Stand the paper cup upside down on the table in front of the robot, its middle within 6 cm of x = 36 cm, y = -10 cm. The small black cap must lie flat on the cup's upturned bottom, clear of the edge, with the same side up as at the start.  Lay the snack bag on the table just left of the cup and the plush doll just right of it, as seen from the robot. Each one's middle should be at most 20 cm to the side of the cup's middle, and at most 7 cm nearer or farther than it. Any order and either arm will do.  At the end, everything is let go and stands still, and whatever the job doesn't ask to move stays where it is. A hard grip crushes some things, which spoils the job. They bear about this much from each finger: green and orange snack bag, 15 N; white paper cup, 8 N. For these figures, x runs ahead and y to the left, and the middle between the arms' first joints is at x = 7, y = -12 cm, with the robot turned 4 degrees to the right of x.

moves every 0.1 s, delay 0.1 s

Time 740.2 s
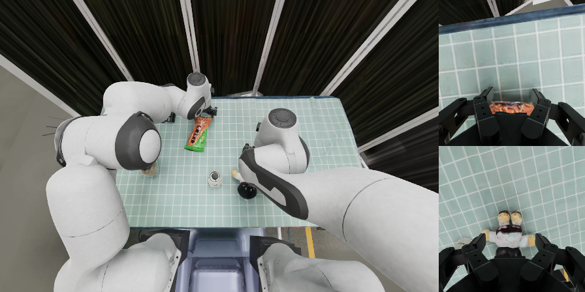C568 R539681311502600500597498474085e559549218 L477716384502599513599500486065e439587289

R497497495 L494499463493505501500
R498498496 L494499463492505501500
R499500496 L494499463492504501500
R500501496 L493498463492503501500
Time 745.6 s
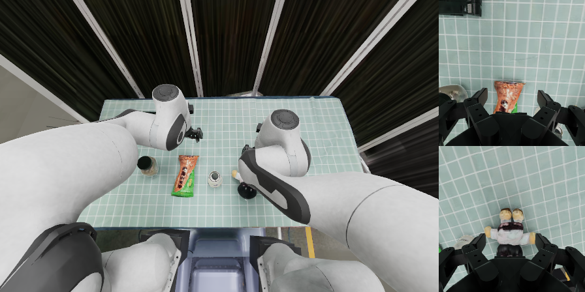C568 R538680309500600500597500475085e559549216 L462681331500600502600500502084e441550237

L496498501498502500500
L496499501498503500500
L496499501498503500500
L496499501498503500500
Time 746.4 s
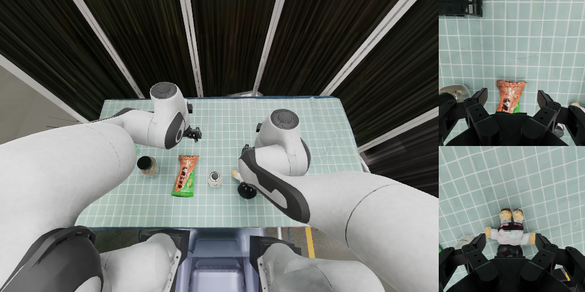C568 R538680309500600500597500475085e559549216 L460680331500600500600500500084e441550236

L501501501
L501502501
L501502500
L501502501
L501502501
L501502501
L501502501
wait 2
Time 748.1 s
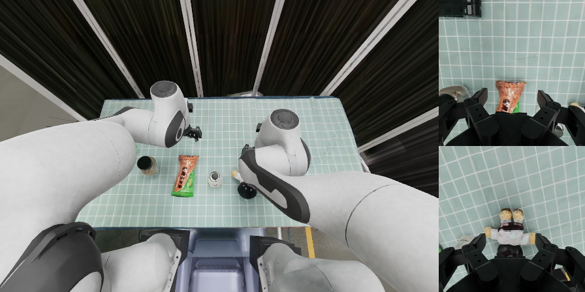C568 R538680309500600500597500475085e559549216 L461680332500600500600500500084e441550237

hold
hold
hold
hold
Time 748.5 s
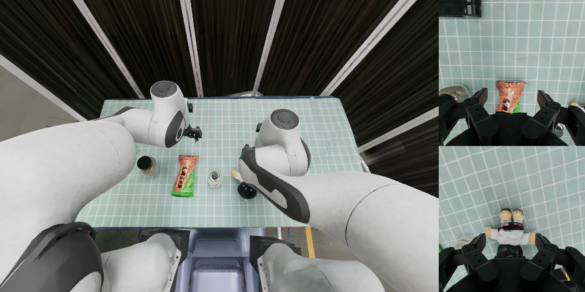C568 R538680309500600500597500475085e559549216 L461680332500600500600500500084e441550237

hold
hold
hold
hold
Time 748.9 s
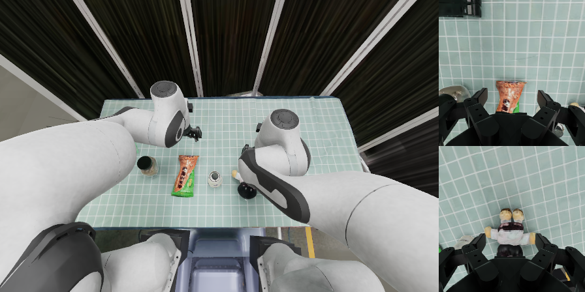C568 R538680309500600500597500475085e559549216 L461680332500600500600500500084e441550237

done
